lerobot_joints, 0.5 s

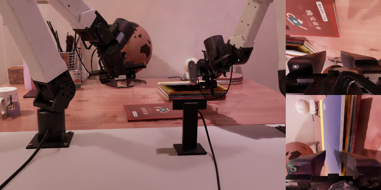R joints 27 100 34 40 19 -82, 402 -157 80, 88 11 -46, -46 -6 -89, 32. L joints -46 65 26 -7 -22 -34, 252 135 100, 69 -20 -69, 12 98 -17, 30. Camera -699 153 296, 97 -8 -24, -9 -100 0
{"right_j1.pos": 26.9, "right_j2.pos": 100.4, "right_j3.pos": 33.5, "right_j4.pos": 39.6, "right_j5.pos": 18.6, "right_j6.pos": -81.6, "right_grip.pos": 37, "left_j1.pos": -46.2, "left_j2.pos": 65.5, "left_j3.pos": 26.3, "left_j4.pos": -6.6, "left_j5.pos": -21.7, "left_j6.pos": -33.7, "left_grip.pos": 34}

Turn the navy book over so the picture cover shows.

{"right_j1.pos": 27.5, "right_j2.pos": 101.6, "right_j3.pos": 30.8, "right_j4.pos": 51.0, "right_j5.pos": 20.4, "right_j6.pos": -83.0, "right_grip.pos": 0, "left_j1.pos": -46.2, "left_j2.pos": 65.5, "left_j3.pos": 26.3, "left_j4.pos": -6.6, "left_j5.pos": -21.7, "left_j6.pos": -33.7, "left_grip.pos": 33}
